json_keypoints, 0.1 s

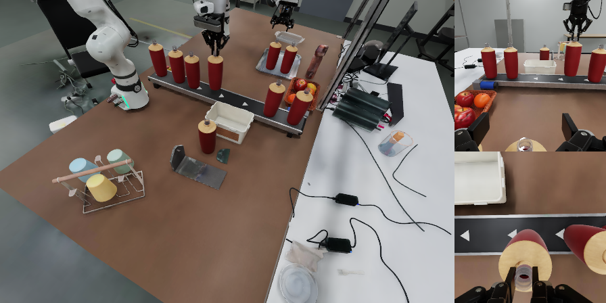R 379 -279 299, 0 0 -100, -100 -5 0, 23. L 550 277 265, 10 -96 -26, -100 -10 0, 88. Camera 835 -1113 772, -22 55 -81, 89 45 6
{"right": {"points": [378.7, -278.9, 418.8, 400.3, -277.9, 298.9, 357.2, -279.9, 298.8]}, "left": {"points": [538.3, 392.8, 295.9, 495.8, 272.0, 265.3, 603.7, 282.7, 265.1]}}

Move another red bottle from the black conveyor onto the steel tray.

{"right": {"points": [395.6, -245.3, 454.8, 405.6, -245.3, 334.8, 385.2, -246.0, 334.8]}, "left": {"points": [533.9, 374.9, 296.9, 491.5, 254.1, 266.2, 599.3, 264.9, 266.2]}}
